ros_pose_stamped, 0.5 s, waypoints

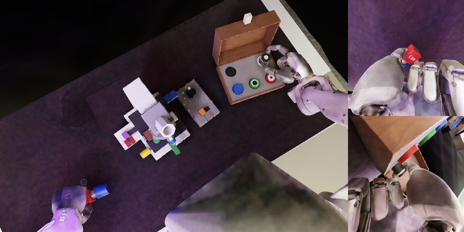R 404 -442 47, 71 50 -49, -58 81 0, 30, tips -56 -75 197, -51 -111 196, -28 -76 100, -9 -79 93, 10 -87 83. L 331 315 60, -6 20 -98, 99 -13 -8, 34, tips -51 75 197, -50 119 198, -23 75 103, -3 77 97, 16 85 87. Camera 247 38 952, 17 -11 -98, -54 -84 0
right_pose: {position: {x: 0.4036, y: -0.4424, z: 0.0467}, orientation: {x: -0.263, y: 0.823, z: 0.153, w: 0.480}}
right_gripper: {position: 0.0297}
right_thumb: {thumb_x: -0.0562, thumb_y: -0.0753, thumb_z: 0.1972}
right_index: {index_x: -0.0508, index_y: -0.1106, index_z: 0.1965}
right_middle: {middle_x: -0.0275, middle_y: -0.0764, middle_z: 0.0997}
right_ring: {ring_x: -0.0088, ring_y: -0.0791, ring_z: 0.0932}
right_little: {little_x: 0.0095, little_y: -0.0868, little_z: 0.0828}
left_pose: {position: {x: 0.3308, y: 0.3154, z: 0.0596}, orientation: {x: -0.752, y: -0.652, z: -0.044, w: 0.093}}
left_gripper: {position: 0.0341}
left_thumb: {thumb_x: -0.0510, thumb_y: 0.0749, thumb_z: 0.1974}
left_index: {index_x: -0.0502, index_y: 0.1190, index_z: 0.1981}
left_middle: {middle_x: -0.0226, middle_y: 0.0753, middle_z: 0.1028}
left_ring: {ring_x: -0.0029, ring_y: 0.0772, ring_z: 0.0969}
left_little: {little_x: 0.0157, little_y: 0.0846, little_z: 0.0871}

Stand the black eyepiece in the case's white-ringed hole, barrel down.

right_pose: {position: {x: 0.4037, y: -0.4423, z: 0.0467}, orientation: {x: -0.263, y: 0.823, z: 0.153, w: 0.480}}
right_gripper: {position: 0.0162}
right_thumb: {thumb_x: -0.0561, thumb_y: -0.0752, thumb_z: 0.1972}
right_index: {index_x: -0.0509, index_y: -0.1109, index_z: 0.1966}
right_middle: {middle_x: -0.0276, middle_y: -0.0765, middle_z: 0.0996}
left_pose: {position: {x: 0.2925, y: 0.2457, z: 0.1179}, orientation: {x: -0.634, y: -0.736, z: 0.192, w: 0.144}}
left_gripper: {position: 0.0195}
left_thumb: {thumb_x: -0.0512, thumb_y: 0.0745, thumb_z: 0.1975}
left_index: {index_x: -0.0502, index_y: 0.1188, index_z: 0.1981}
